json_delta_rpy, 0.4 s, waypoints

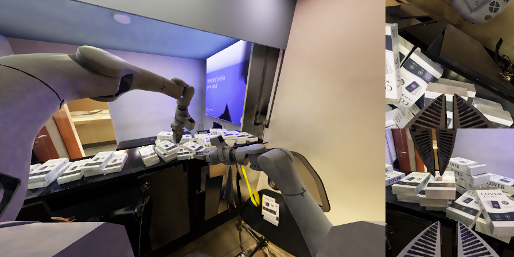R 333 7 131, 65 66 -38, 71 -70 0, 22. L 417 133 175, 24 21 -95, -79 61 -7, 9. Base. Camera -237 24 481, 95 1 -31, 0 -100 -1

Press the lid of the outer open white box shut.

{"right": {"position": {"x": -0.2, "y": 0.1, "z": -0.1}, "rotation": {"roll": 0.0, "pitch": 0.1, "yaw": 0.0}}, "left": {"position": {"x": 0.0, "y": -0.1, "z": 0.1}}, "base": {"forward": 19.6, "left": 0.5, "turn_left": -0.9}}
